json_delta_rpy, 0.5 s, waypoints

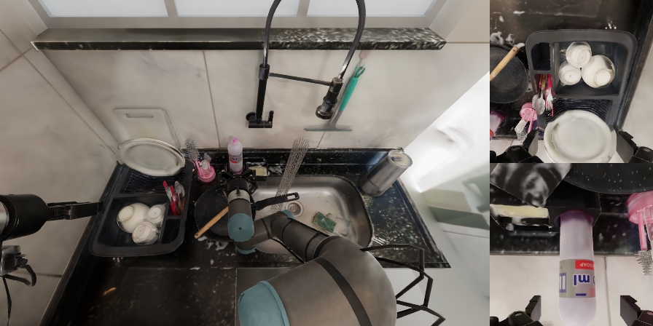R 642 6 208, 95 9 -31, -9 100 0, 87. L 375 365 428, 48 -1 -87, -1 100 -2, 88. Camera 199 -33 866, 57 0 -82, 0 -100 0

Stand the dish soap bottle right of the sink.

{"right": {"position": {"x": 93.8, "y": 7.7, "z": -28.1}, "rotation": {"roll": 0.1, "pitch": -0.1, "yaw": 0.0}, "grip": 1.00}}
